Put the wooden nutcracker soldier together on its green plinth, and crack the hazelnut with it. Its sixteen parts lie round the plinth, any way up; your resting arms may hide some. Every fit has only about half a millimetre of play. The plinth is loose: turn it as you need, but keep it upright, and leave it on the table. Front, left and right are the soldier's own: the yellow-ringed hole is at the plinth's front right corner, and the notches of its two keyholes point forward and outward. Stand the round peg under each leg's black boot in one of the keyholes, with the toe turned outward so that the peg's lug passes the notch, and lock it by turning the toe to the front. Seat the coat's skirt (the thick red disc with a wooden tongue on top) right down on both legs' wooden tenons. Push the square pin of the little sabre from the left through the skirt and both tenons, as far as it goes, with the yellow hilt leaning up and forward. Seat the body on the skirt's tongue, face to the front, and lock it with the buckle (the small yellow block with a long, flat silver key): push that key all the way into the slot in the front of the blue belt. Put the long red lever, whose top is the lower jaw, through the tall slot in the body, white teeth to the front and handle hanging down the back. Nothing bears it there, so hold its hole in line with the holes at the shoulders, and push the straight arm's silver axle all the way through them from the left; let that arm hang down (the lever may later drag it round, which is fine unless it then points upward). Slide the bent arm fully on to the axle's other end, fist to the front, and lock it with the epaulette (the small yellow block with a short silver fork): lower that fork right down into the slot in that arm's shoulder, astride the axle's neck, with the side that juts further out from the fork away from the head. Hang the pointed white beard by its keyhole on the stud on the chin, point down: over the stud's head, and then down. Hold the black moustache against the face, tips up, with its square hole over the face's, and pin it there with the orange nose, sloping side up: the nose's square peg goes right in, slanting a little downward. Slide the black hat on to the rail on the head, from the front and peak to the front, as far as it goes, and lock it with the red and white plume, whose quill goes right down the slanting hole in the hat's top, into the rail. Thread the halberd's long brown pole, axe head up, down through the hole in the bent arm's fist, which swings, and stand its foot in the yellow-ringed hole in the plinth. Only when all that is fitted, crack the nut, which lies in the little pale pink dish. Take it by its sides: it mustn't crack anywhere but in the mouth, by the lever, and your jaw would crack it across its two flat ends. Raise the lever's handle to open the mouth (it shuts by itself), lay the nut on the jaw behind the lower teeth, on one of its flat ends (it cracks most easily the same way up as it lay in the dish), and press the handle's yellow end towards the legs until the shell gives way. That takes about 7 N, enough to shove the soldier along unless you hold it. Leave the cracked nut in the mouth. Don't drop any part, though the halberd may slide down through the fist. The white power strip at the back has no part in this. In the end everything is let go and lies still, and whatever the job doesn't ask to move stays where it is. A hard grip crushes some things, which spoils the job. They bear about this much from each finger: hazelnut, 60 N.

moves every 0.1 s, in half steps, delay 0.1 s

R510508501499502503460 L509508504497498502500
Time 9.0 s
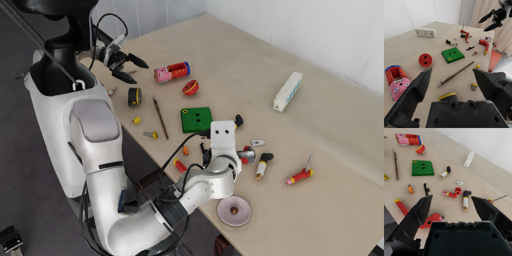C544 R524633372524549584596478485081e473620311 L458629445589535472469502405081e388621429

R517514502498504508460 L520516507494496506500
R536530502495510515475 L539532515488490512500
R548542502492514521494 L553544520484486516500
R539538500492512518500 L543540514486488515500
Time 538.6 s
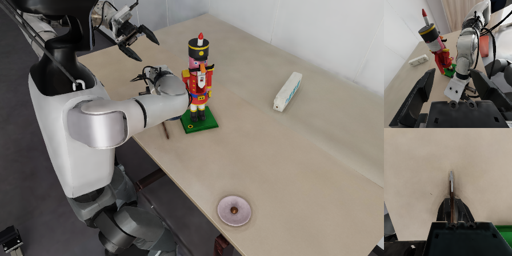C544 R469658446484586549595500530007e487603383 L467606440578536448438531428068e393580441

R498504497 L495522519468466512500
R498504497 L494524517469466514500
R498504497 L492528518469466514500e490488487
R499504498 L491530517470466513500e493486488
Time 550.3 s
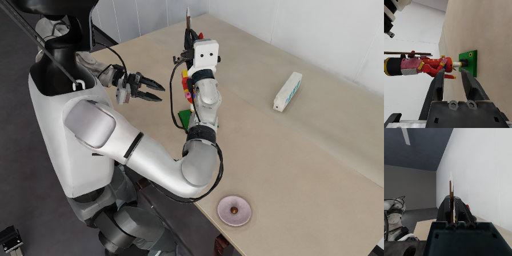C544 R497578417473449582595499530007e499612336 L477630422594528482470595492031e400593448

L495502496
L494506497
L501494497
L504492495
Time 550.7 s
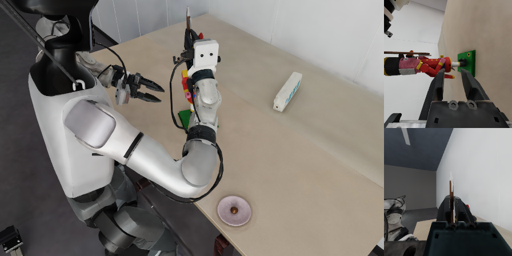C544 R497578417473449582595499530007e499612336 L476631422594529482469595491031e401592448

L501494495
L500498496
L500498496
L500498496
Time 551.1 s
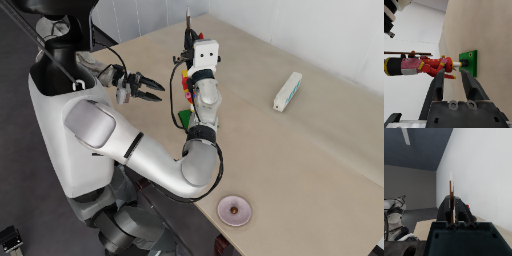C544 R497578417473449582595499530007e499612336 L476630422594528482470595491031e401593448

L500498496
L499498494e481520490
L499498494e464542482
L508482498503504494500e454556473
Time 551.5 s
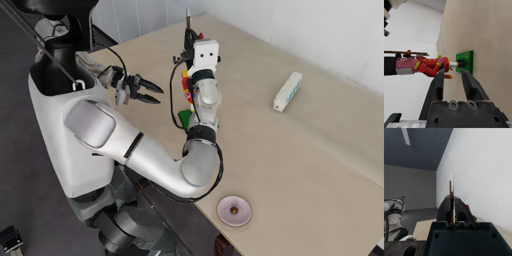C544 R497578417473449582595499530007e499612336 L474634420593533481465593486031e398596446

L515472510510502489500e459558469
L512484521512498493500e463562464
L506504526512494500500e464568458
L500520532508492507500e466572450
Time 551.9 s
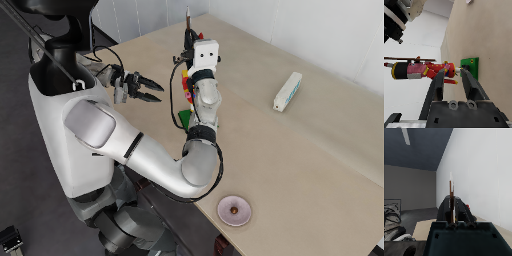C544 R497578417473449582595499530007e499612336 L477627417594524477473596489031e392605442

L495532540509488511500e467574440
L494528534506490510500e473574434
L494520525504492507500e483574431
L492516518501494506500e493572428
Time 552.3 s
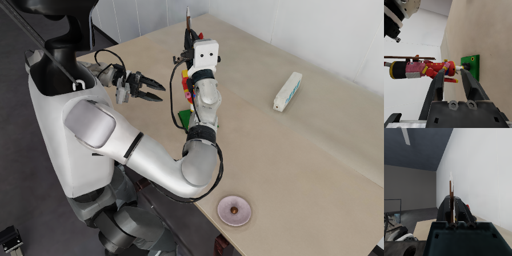C544 R497578417473449582595499530007e499612336 L477628420594526479472595491031e389617434

L491512512501494506500e498560437
L493510508500496504500
L496508505
L497506502
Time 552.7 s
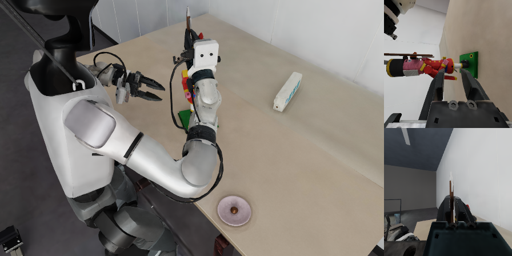C544 R497578417473449582595499530007e499612336 L477629421594528481470595491031e389623428

L498504501
hold
hold
hold
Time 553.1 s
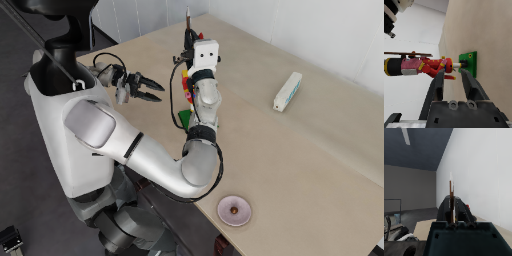C544 R497578417473449582595499530007e499612336 L476630421594528481470595490031e389624426

hold
hold
hold
L506498503502498499500
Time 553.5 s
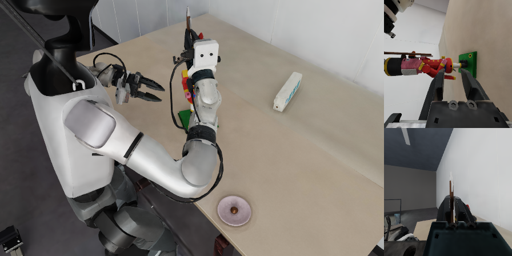C544 R497578417473449582595499530007e499612336 L476630421594528481470595490031e389625426

L516498507504498500500
L525496511511498496500
L528498512519496493500
L522500510527494491500
